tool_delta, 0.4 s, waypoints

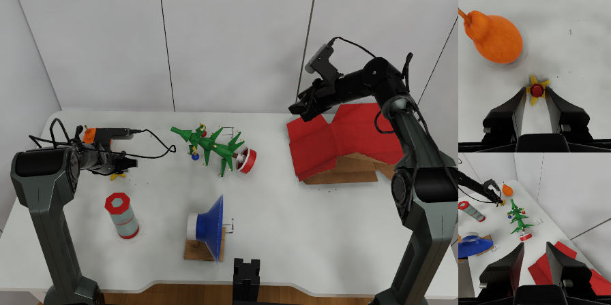R 168 691 692, -59 71 38, 55 1 83, 41. L -334 947 689, -2 87 49, 100 2 1, 35. Camera 980, 0 79 62, 100 0 0

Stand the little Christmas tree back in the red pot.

R500500500499499500499 L519522453497501483501
